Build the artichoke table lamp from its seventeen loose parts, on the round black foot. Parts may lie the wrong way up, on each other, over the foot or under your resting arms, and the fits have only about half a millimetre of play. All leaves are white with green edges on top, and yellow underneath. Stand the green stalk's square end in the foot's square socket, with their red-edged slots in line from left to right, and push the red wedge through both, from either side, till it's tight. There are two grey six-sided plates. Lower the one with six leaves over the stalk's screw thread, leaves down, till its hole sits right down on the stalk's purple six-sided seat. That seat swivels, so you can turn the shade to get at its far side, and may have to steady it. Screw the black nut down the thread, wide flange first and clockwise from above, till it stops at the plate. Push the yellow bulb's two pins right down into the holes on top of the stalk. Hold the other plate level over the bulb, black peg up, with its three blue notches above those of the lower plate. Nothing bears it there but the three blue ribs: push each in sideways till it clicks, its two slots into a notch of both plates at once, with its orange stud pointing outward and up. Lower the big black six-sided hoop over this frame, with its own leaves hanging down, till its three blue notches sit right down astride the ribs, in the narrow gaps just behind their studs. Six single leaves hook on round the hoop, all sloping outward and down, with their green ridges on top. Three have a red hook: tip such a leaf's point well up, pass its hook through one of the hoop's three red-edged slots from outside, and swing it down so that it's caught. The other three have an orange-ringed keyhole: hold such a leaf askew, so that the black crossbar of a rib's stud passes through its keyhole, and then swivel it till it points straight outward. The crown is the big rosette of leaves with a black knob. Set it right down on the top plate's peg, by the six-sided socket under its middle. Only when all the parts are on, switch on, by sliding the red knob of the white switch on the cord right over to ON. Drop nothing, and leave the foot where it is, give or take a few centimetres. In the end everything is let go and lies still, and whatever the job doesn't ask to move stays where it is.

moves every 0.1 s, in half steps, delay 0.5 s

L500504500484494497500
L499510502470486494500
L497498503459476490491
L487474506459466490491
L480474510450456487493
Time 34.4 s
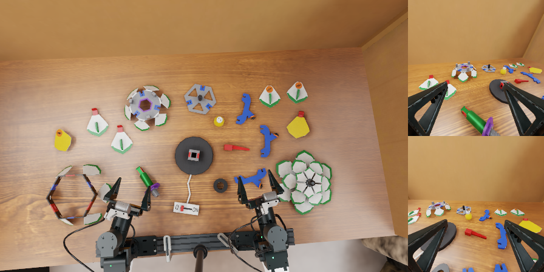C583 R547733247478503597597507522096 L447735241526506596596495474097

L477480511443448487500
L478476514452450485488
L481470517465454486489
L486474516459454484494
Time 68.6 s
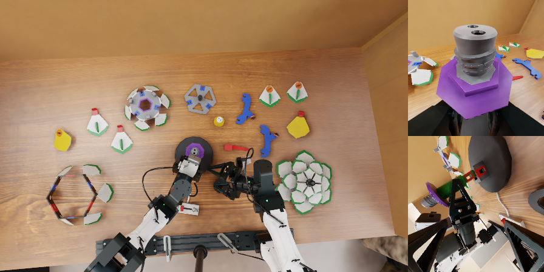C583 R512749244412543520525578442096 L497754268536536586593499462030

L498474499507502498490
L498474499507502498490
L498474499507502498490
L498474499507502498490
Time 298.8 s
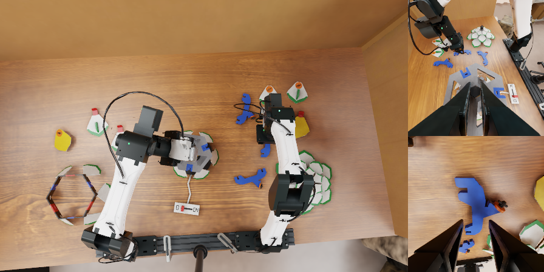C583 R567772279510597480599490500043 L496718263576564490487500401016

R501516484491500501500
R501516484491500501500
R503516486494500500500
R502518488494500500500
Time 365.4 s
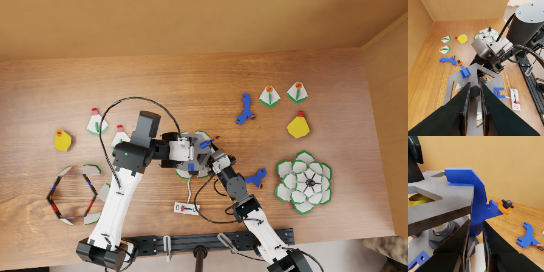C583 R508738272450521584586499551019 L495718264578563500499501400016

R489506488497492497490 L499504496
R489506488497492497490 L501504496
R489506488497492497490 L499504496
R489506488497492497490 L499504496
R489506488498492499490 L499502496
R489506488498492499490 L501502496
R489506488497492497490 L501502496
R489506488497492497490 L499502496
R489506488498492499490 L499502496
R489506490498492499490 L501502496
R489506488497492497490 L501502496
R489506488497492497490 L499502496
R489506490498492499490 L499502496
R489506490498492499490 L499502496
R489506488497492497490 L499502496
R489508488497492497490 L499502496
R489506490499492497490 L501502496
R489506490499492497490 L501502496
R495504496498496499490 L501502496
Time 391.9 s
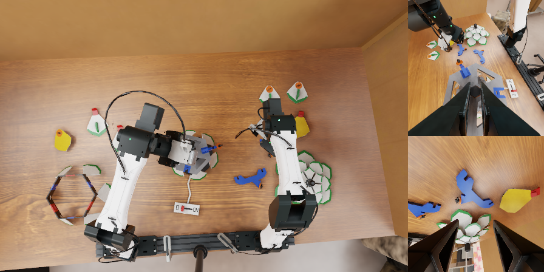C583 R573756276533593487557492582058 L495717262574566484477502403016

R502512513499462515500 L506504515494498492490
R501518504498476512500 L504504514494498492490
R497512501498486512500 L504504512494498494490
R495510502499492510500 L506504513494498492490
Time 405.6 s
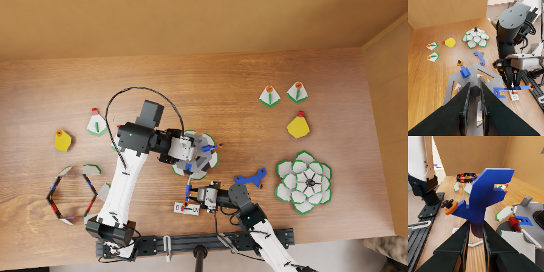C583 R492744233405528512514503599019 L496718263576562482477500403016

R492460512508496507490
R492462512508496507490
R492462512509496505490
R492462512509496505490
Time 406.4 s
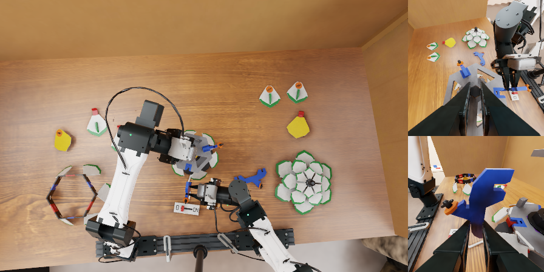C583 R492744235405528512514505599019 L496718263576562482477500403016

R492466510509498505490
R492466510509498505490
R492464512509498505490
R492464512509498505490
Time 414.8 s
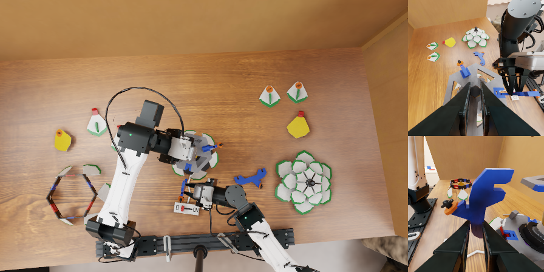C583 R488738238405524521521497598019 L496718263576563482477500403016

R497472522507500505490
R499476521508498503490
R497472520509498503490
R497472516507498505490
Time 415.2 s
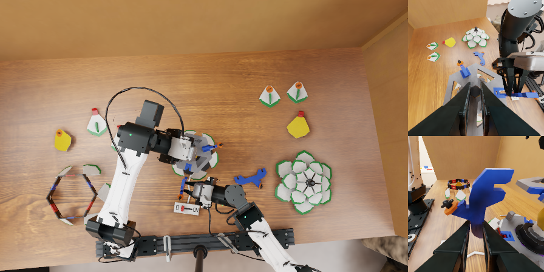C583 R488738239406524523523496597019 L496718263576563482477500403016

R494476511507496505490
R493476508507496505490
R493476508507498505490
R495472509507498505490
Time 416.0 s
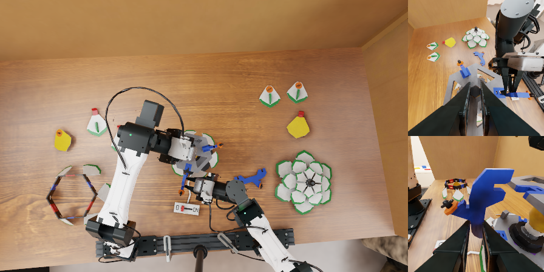C583 R489738242406524524523496597019 L496718263576563482477500403016

R495472509507498505490
R496480505506498502490
R497488501
R500494500
R500494500
R500494500
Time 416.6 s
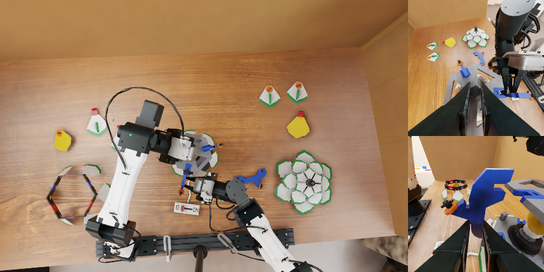C583 R488736243405522524523495597019 L496718263576563482477500403016

R500494500
R499494502
R499494502
R500494500
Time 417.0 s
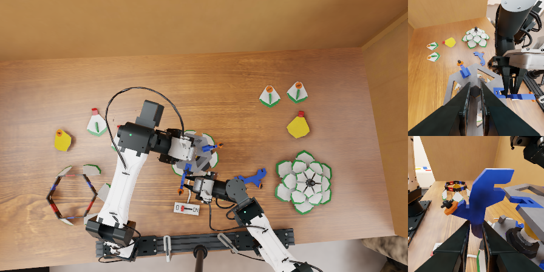C583 R488735243405522523522494597019 L496718263576563482477500403016

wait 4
R500496500
R500496500
R502500501
R503504503497498501490
R506508502
R506512502494498500490
R504516501494496500490
R504520501492496499490
R504520501492496499490
R504518501492496499490
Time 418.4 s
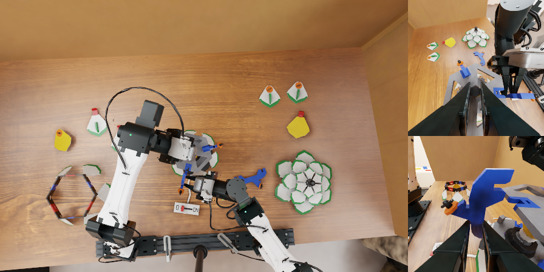C583 R489735244405522523522494597019 L496718263576563482477500403016

R503514499494496500490
R501510498
R499508497
R498508499
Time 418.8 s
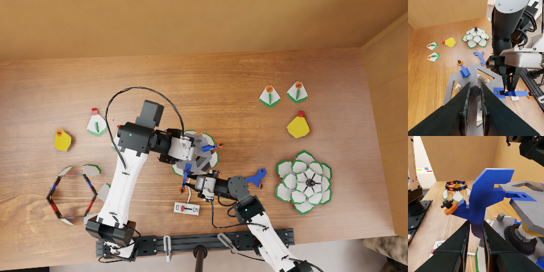C583 R490736244405522522522497598019 L496718263576563482477500403016

R498508499
R499508502
R499508502
R499508502
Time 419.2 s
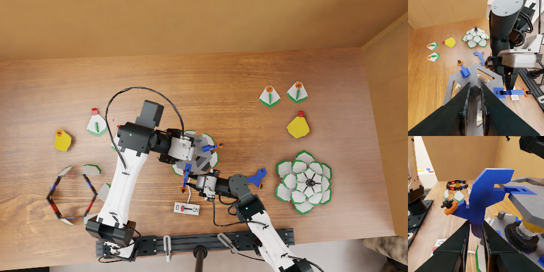C583 R490737244405523520520499598019 L496718263576563482477500403016

R497508501
R497508501
R500504500
R500502500
hold
L500500500500500500509
hold
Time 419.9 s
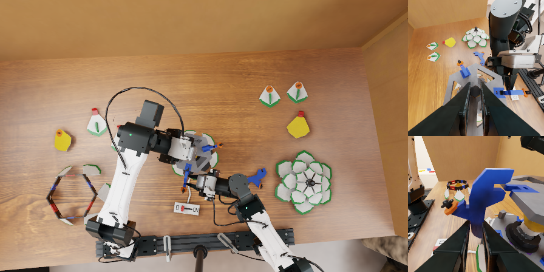C583 R490738244405523519520500598019 L496718263576563482477500403016

hold
hold
hold
hold
R501508504
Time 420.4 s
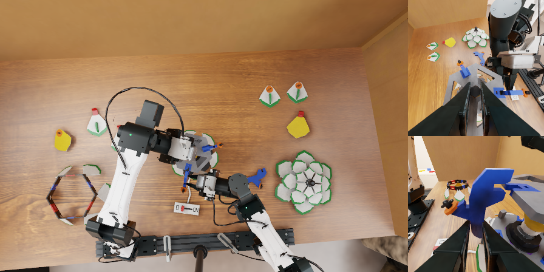C583 R490738244405523519520500598019 L496718263576563482477500403016

R502512507501496498490
R504510508
R502502507
R502498507
R501500509
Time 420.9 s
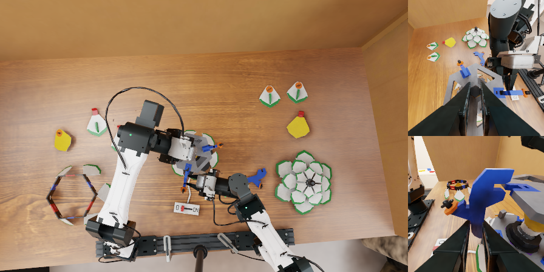C583 R490738245405523519520499598019 L496718263576563482477500403016

R501500509
R501500509501500498490
R502500507
R502502507
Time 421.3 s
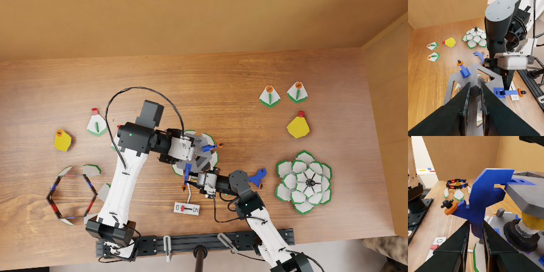C583 R491739246404523518519499598019 L496718263576563482477500403016

R502502507
R501502509
R501502504
hold
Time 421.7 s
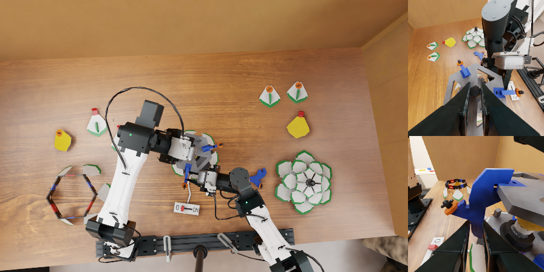C583 R491739248404523518519499598019 L496718263576563482477500403016

R507496517501510498490 L501500498
R510492531503516497490 L501500496497500501500
R514494532503518497490 L500500494
R518496534503518497490
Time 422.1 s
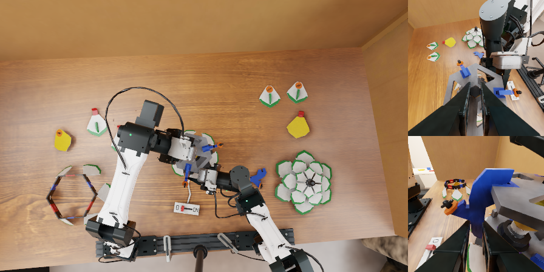C583 R491738249404523518518499598019 L496718263576563482477500403016

R517502536503520497490
R517508538503520497490 L501500496
R515512543504522495490 L501500496
R511512540502522494490 L501500496
R510506537502522494490 L502500494
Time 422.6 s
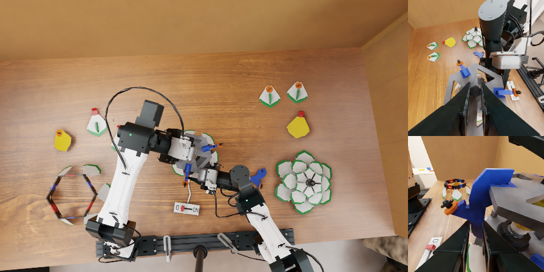C583 R492738249405523519519499598019 L496718263576563482477500403016

R511502542502524494490 L502500494
R517496544502526494490 L502500494
R520492547502528494490 L502500494
R523494550503530492490 L503500492
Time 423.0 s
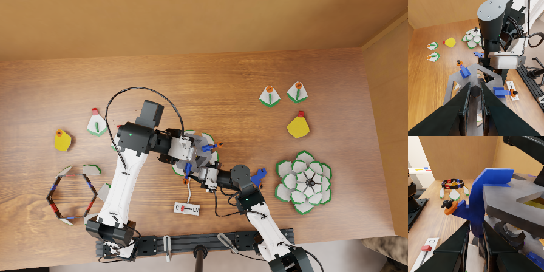C583 R492738251405522521521497598019 L496718263576562482477500403016

R527496552505532493490 L503500492497500501500
R527502552505532493490 L501500492
R524508553505532493490 L501500492
R521510554505532493490 L501500492
R518512553505532493490 L501500492
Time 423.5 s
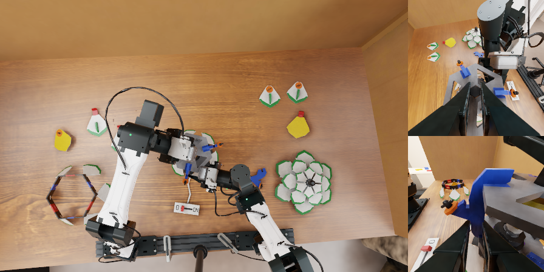C583 R492738251405523521521498598019 L496718263576562482477500403016

R520508551505532493490 L501500492
R525502551505532493490 L501500492
R525502551505532491490 L501500492
R525502551505532491490 L501500490
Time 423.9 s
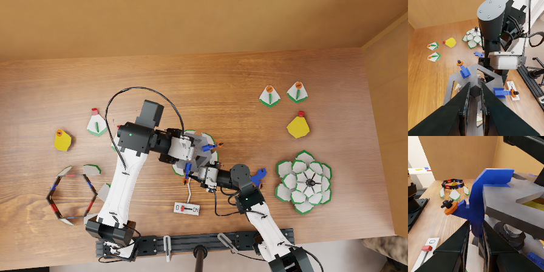C583 R492738251405523520521498598019 L496718264576562482477500403016

R525502551505532491490 L501500492
R524502553505532493490 L500502494
R520502541505526493490 L499500496
R517502531502522494490 L499500496
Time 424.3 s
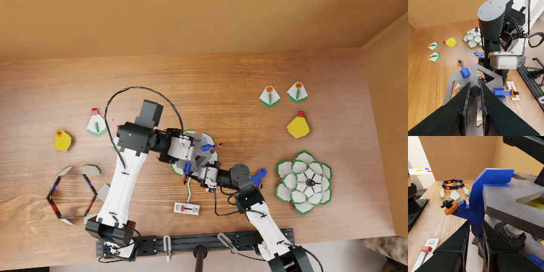C583 R491738251405522520520498598019 L495718264576562483477500403016

R514502526502518494490 L499500497
R513502524502518494490
R511502518501514496490 L498500499499500502500
R511502512501512496490
R508502507501508496490 L500500500502500501500
R506502502499506497490 L499500502
R504502499499506497490
R506502500499506497490
R506502502501506498490
R506502502501506498490
R506502502499506497490
R506502502499506497490
R506502502501506498490
R506502502501506498490
R506502502499506497490
R506502502499506497490
R506502502501506498490
R506502502501506498490
R506502502501506498490
R506502502499506497490
R506502502499506497490
R506502502501506498490
R506502502501506498490
R506502502501506498490
R506502502501506498490
R506502502501506498490
R506502502501506498490
R506502502499506497490
R506502502499506497490
R504502501501506498490
R504502501
R504502501
R501502498501502498490
R497500497500500500490
R497500497
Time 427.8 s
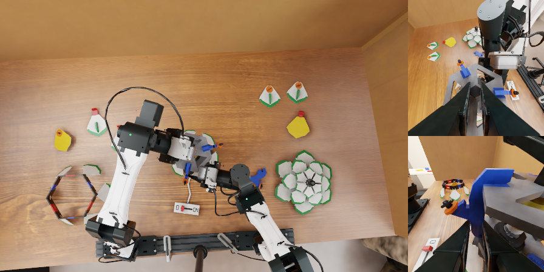C583 R492739251405523520520499598019 L496718264576563482477500403016

R497500497
R497500497500500500514
R497500497500502500508
R499500497500502500505
R499502496
R498502493
R498502493
R498502493
R498502493
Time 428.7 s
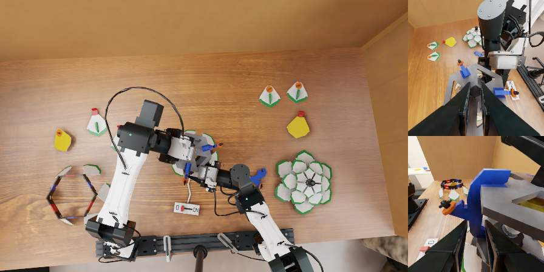C583 R492738252405523522522498598028 L495718264576563483477500403016

R498502493
R517498489
R535494485
R558488478
R566488474
R559488470502490501500
R533494471504488501500
R524492472506488502500
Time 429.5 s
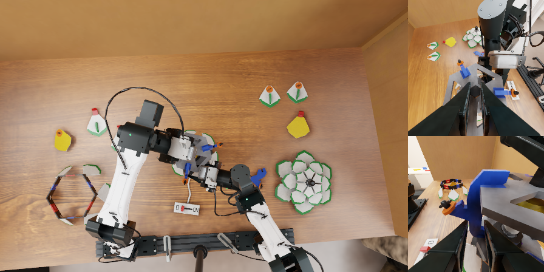C583 R493738252405523522523498597026 L495718264576563483477500403016

R524492474506488502500
R527492478506490502500
R522490480508490503500
R515488482507490505500
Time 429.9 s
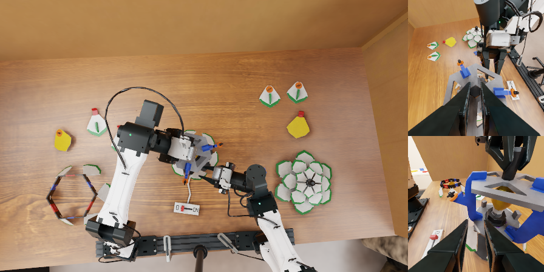C583 R504736250406525525526500597026 L495718264576563483477500403016

R514486484507490505500
R513486486503492503500
R513484488506492502500
R511478491509492503500
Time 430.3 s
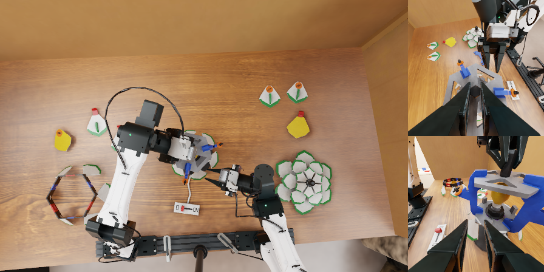C583 R509736249406525524525501597026 L495718264576563483477501403016

R506478494511492504500
R500480494509492503500
R498482495507492505500
R498482495507494505500
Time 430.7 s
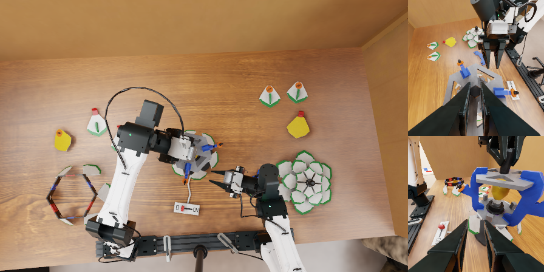C583 R512736247406526523524503597026 L495718264576563483477501403016

R497482497505494504500
R497482497505494504500
R497484497505494504500
R497484497505494504500
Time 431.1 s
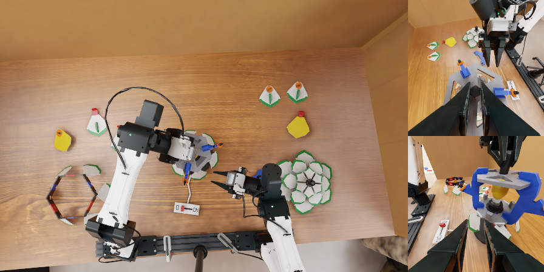C583 R513736246406525523524501597026 L495718264576563483477501403016

R497484497505494504500
R497484497505496504500
R497484497505496504500
R499486497503496503500
R497490497
R499490497
R499490497
R499490497
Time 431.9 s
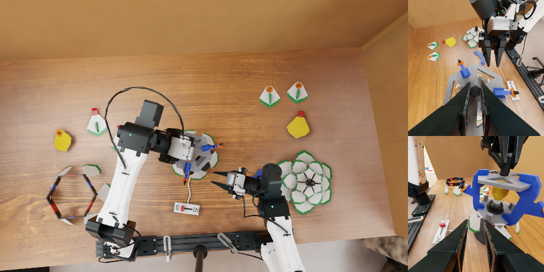C583 R513735246406524522523499597026 L495718264576563483477501403016

R499490497
R499490497
R499492497
R499496497
R500498500
hold
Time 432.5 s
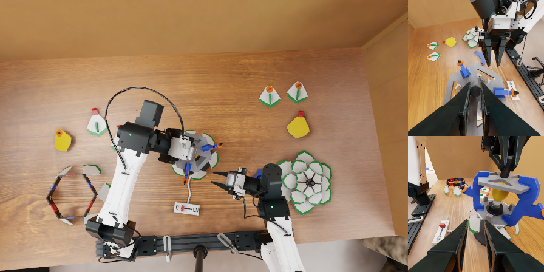C583 R513734246405524522522499597026 L495718264576563483477501403016

hold
hold
hold
R508504501488512498500 L500500500500500500522
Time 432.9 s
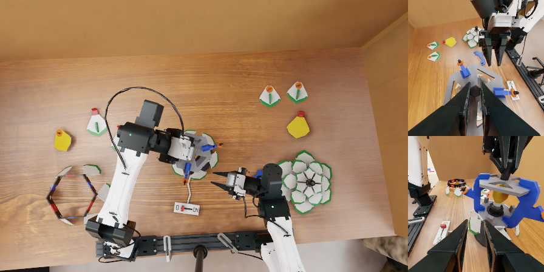C583 R513734246405523521521499598026 L495718264576563483477501403016

R516508501475524498500 L500498500500500500522
R529514502457542496500 L498500499499500502511
R539530503438556495500 L496502501
R547544506427566496510 L484494503500496506500
R550552509424572495510 L473486505499494510500
R554554510422576494505 L478488503489474530500
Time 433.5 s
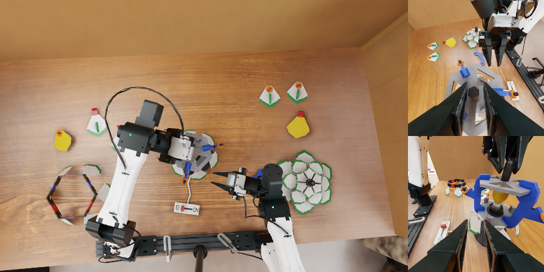C583 R513733246405523522523499597026 L496717264576562482477500403031

R556552511422578494500 L484498503483456549500
R556540515429576492500 L487510495476434562500
R553526518437574493500 L490504492480422565500
R547518516443568493511 L484502492481410561500
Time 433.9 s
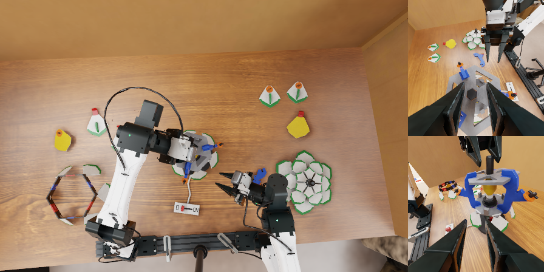C583 R518732245413533537545522587033 L496715263577562482477500403037

R546520514445566494511 L475510498481402561500
R547524512441568492505 L473518505485394556506
R549528511437572491500 L471518509490390552506
R547526510442568490510 L470508513502386543500
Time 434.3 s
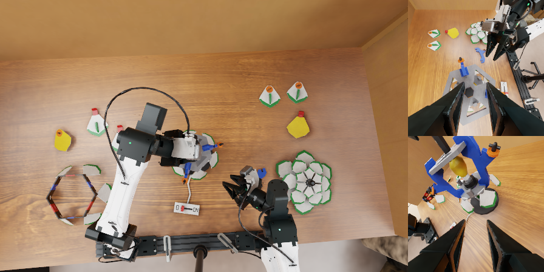C583 R527740243433557548574550545036 L497711261565575492499490400037

R545524511450562491510 L468500514511384536500
R545524509448564490505 L468498514517384529500
R549526506442568490500 L464504513521382524500
R553526506438572489500 L465506515527382520500
